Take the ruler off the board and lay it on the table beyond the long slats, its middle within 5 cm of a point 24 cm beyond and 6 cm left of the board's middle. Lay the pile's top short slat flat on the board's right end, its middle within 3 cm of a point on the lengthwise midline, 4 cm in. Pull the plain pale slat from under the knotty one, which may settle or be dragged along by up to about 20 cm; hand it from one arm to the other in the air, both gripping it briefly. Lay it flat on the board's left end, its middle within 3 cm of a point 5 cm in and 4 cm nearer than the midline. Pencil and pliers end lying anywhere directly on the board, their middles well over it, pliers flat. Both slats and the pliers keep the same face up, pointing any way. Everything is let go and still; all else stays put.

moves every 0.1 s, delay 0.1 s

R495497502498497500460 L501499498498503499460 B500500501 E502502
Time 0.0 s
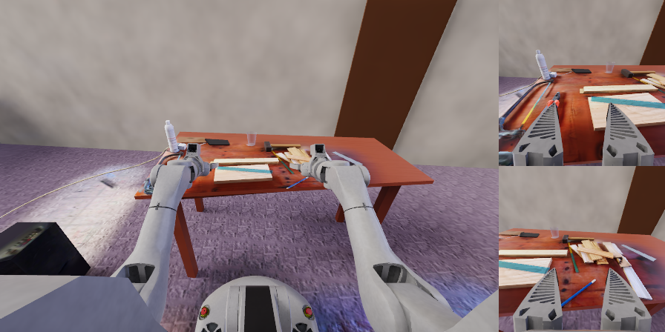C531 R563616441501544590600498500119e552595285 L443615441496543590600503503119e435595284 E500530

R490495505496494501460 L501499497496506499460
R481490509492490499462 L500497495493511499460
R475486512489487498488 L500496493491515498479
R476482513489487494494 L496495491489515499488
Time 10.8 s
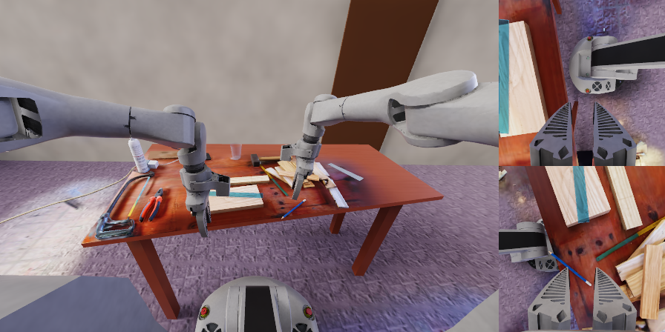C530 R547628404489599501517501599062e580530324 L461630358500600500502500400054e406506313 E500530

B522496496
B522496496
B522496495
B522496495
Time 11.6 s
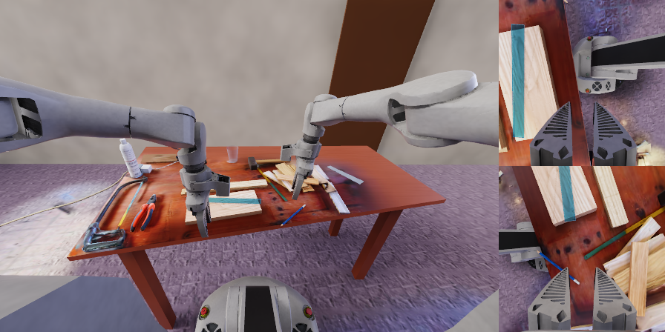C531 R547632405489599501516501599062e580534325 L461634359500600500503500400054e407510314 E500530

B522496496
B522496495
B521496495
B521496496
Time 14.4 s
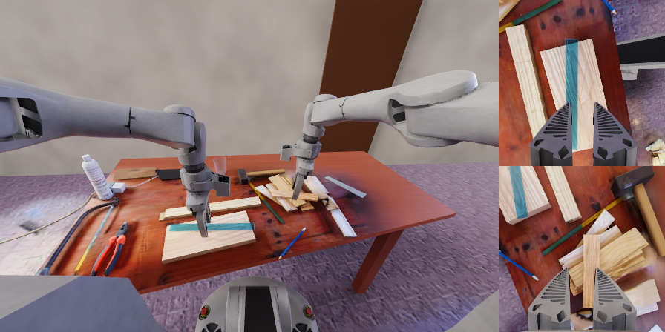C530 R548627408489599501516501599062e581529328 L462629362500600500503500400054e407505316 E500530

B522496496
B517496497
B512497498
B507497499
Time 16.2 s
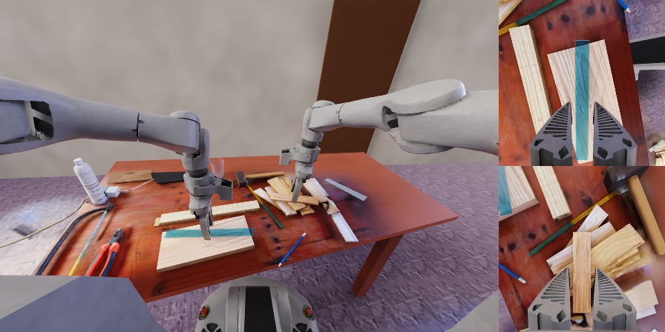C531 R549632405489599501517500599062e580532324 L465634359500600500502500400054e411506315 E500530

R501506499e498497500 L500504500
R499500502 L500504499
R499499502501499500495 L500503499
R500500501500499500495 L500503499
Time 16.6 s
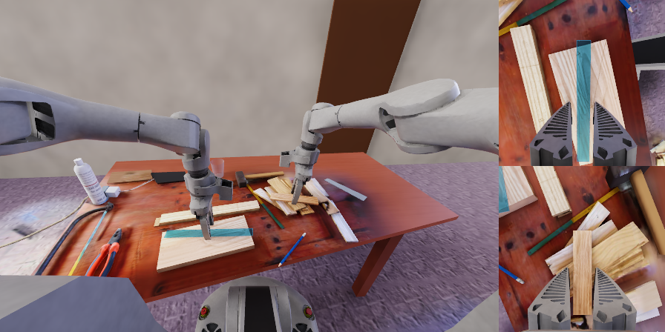C531 R549634404490599501517500599061e580532324 L465635360500600500502500400054e412507315 E500530

R501500500500500500488 L500503499500501501492
R501501499500500500491 L500502499500500501492e504496502
R501502498500500499487 L500501500500500500490
R502501500500501499492 L500500502500500500494
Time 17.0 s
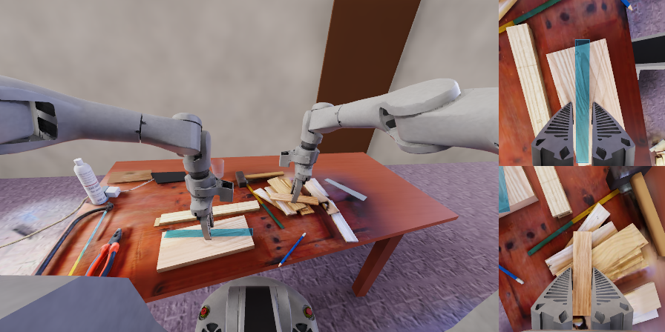C531 R549634404490599501516500599045e580532324 L465635359500600500502500400045e412506316 E500530

L499500501
hold
hold
R500500499500500500507
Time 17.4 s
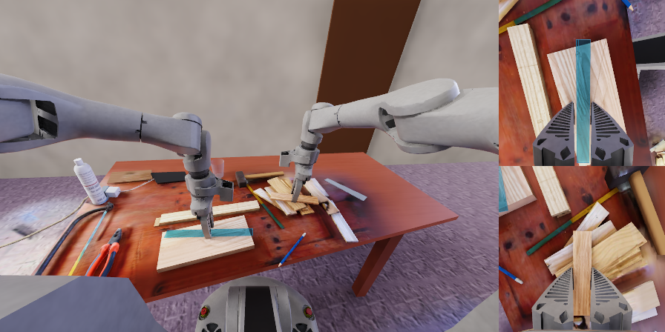C531 R549634405490600502517500599043e580532324 L465635360500600500502500400040e413506316 E500530

R500500499500500500490 L500500499500500500494
L500499499500500500494
L500499499500500500490
L500499500500500500494
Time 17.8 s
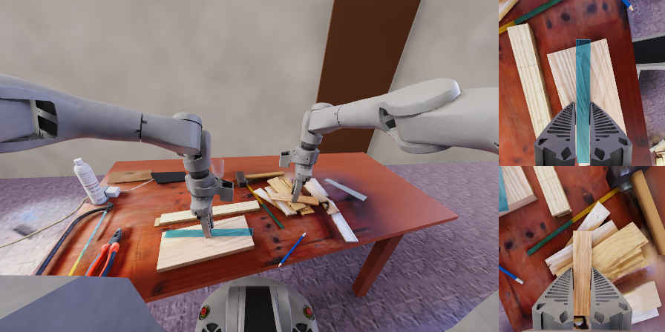C531 R549634404490600501516500599042e580532324 L465635360500600500502500400032e413506316 E500530

L500500500500500500492
L500500500500500500492
L500500500500500500493
hold
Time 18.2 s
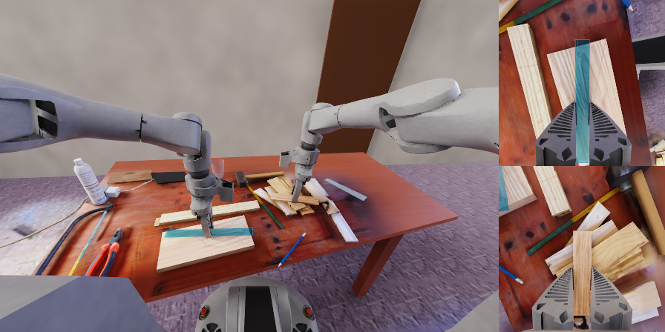C531 R549634404490600501516500599042e580532324 L465635360500600500502500400030e413506316 E500530

hold
L500498500
L500497500
L500497500
Le501494499
hold
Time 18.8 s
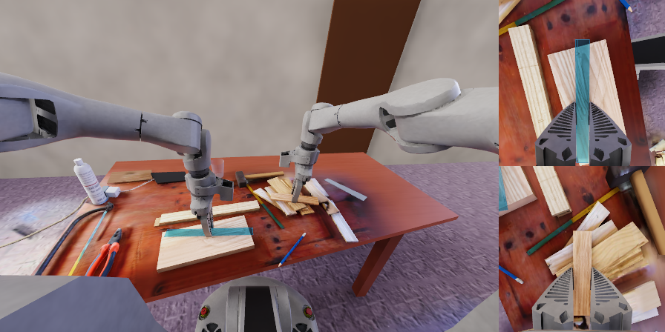C531 R549634404490600502516500599042e580532324 L465635359500600500502500400030e413505316 E500530

L501499502
L502499502
L501500501
hold
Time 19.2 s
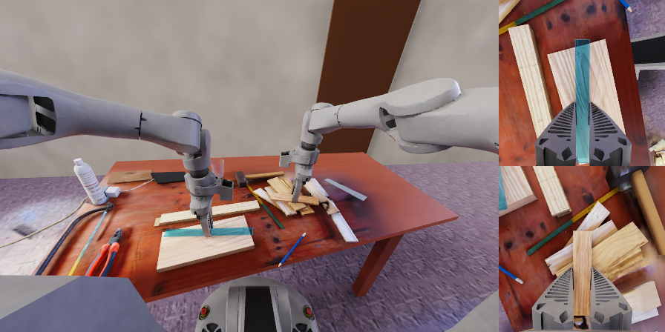C531 R549634404490600502516500599042e580531324 L465634360500600500502500400030e413504316 E500530

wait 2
R500494500 L500496499
R500488500 L499491500
R495478496500495500490 L496486507
R490471492499491500490 L492483513501499500490
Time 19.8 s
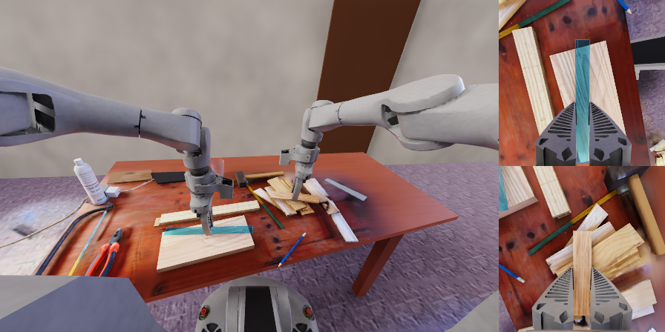C531 R549631404490600502516500599042e581530324 L465633360500600500502500400030e413503316 E500530

R484476488500485500490 L488486524
R480486485501481500490 L486492527502499500490
R477494481500479500490 L486497528502498500504
R478497483500479500490 L487499528
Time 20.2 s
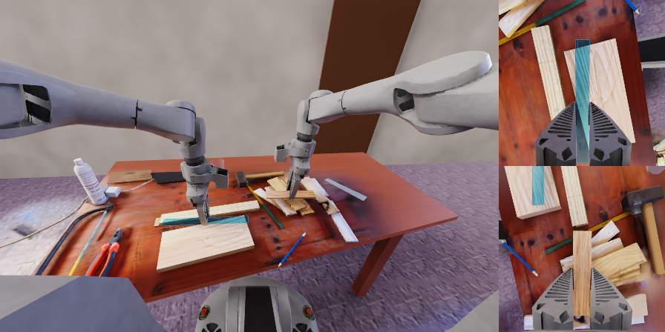C531 R541624398490600499492500600042e584522324 L460628370500600502504502400030e414501315 E500530

R477499482500479500490 L486500527501499500490
R477499481500479500490 L486500526502499500490
R477499481500479500490e496488501 L486500526
R478500480500479500490e494488501 L486501526501499501504
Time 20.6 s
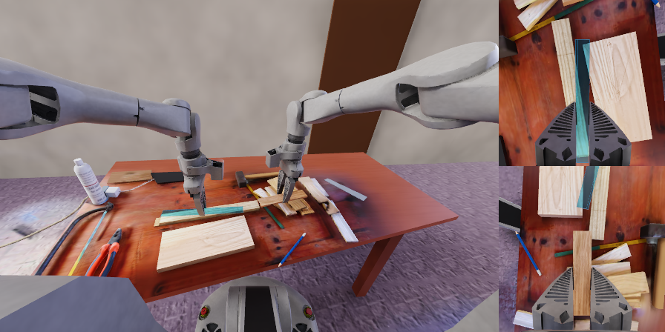C531 R533624391492600496464501593042e584520324 L454628381500600504506504400030e416502317 E500530

R474497482500479501490 L486501527501498501500
R475498482500479500490 L486501526501498500490
R477500481500479500490 L486501526
R476499480500479500490 L486502526501499501490
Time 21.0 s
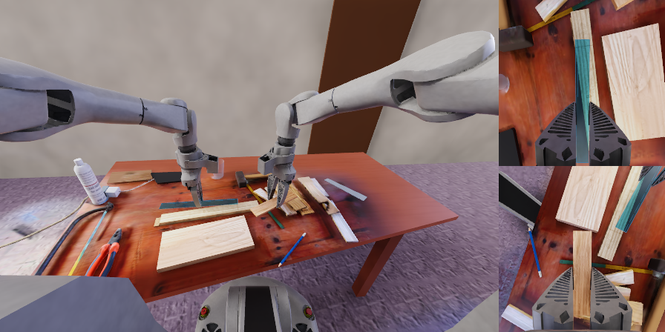C531 R524624385492599494443500582042e582517324 L449628391500600506508506400030e419503319 E500530

R477499480500479500490 L487501526501499501504
R476499480500478500490 L488501526501499500500
R475499480500478500490e482493502 L487502526501499500490
R475499479500479500490e480492502 L487504525501499501490
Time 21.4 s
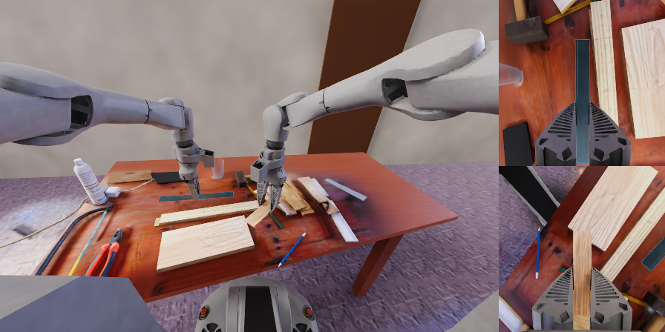C531 R515625376494600492419500559042e577516325 L443628404500600508510508401030e426507323 E500530

R475497481500479500490 L489511522501499501504
R476499482500479499490 L492517518
R476500481500479500490 L496522508500500500490
R476501478499478500490 L499524501
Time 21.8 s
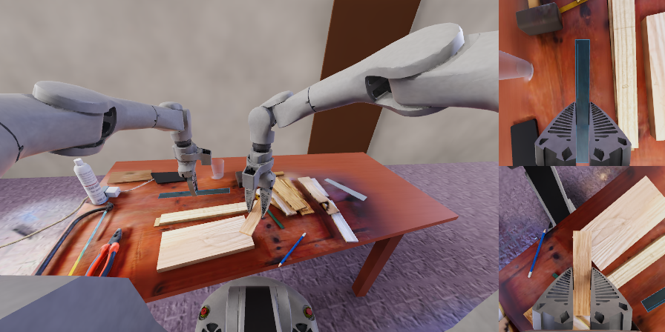C531 R506624371496600491408500538042e571514326 L440632411499600509511509401030e433513325 E500530

R476501479499478500490e477499500 L500518499
R476502479500479500490e475498500 L500512499500500500504e509505502
R477504481500480500490 L500505500500500500516e507500501
R480506484500482500490 L501498503501500500516
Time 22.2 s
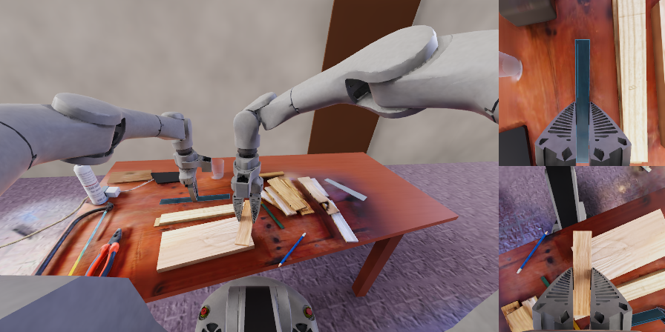C531 R496624363499600490400500507042e562515326 L439639410499600508511509401033e436517326 E500530

R484508486500487500490 L501498501500500500511
R491511491500493500490
R495513495500496500490
R497513496e492505499
